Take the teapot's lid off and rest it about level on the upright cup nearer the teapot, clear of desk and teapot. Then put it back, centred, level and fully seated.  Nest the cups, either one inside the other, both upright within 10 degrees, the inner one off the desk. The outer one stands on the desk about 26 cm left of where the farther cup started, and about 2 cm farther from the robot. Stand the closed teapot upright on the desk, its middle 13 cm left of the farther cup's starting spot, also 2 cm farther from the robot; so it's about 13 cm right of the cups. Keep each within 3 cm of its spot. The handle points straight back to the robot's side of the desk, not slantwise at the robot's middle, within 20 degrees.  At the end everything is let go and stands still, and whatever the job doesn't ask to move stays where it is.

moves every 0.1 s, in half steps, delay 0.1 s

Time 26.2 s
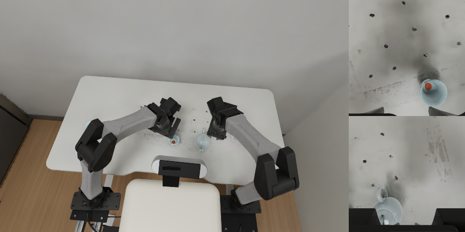C560 R557713342512595530594499466025 L496721348512595530591501458074

R533496509504494502500 L535502483
R521498512504494502500 L521502488
R517498513506494501500 L517502488
R513498511506496501500 L513502489
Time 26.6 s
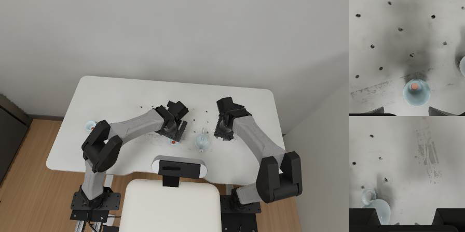C560 R563712341512595529594499467025 L503721345513595530591501458074

R513498511506496501500 L515500493
R513496513506498501500 L515500493
R513498513506498501500 L515500493
R513498513 L513500491
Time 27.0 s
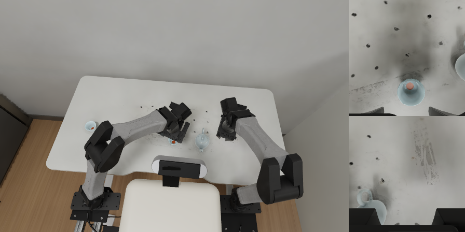C560 R566712341511595529595499467025 L505721343512595530591501459074

R509498511 L509502493
R505498514 L506502495
R501498512
R499498514
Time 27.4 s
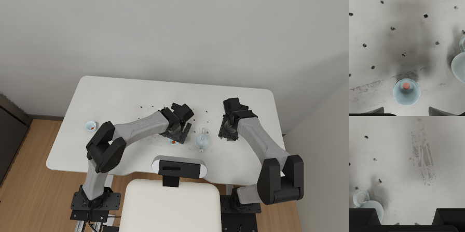C560 R567713340511595529595499468025 L507721342512595530591501459074

R497496512
R497496512
R497496512
R499496512
R499498510
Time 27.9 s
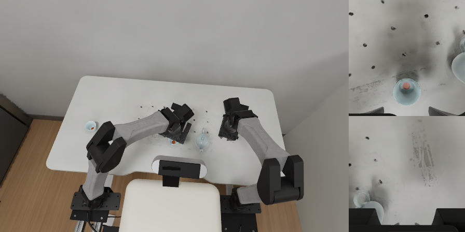C560 R567712341511595530595500468025 L507721342512595530591501459074

R499498506
hold
hold
hold
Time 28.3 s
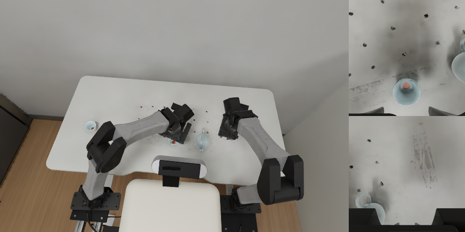C560 R567712342510594532595500468025 L507722342512595530591502459074

hold
L503514506
L505528512
L507542515
L510550521
L510546523
L510544523
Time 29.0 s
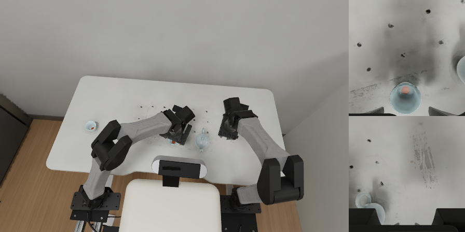C560 R567712342510594532595500468025 L508728343510595528591502459074

L506530518
L501518514
L497510510
L495506508
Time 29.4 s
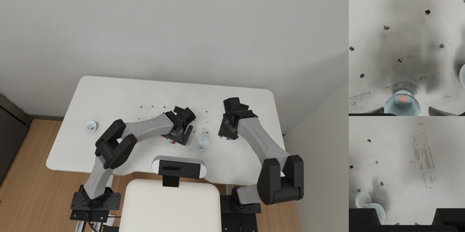C560 R567712342510594532595500468025 L510732345511595529591502459074

L495506507
L493506507
L492508505
L492506501
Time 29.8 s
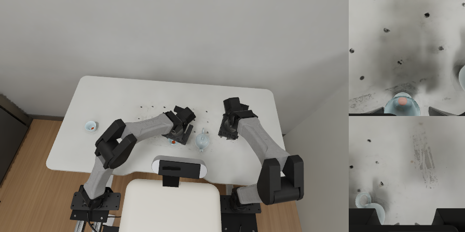C560 R567712342510594532595500468025 L510732345512595530591501459074

L496504498500500500470
L500502496500500500470
L502498498500500498483
L502498498500500498491
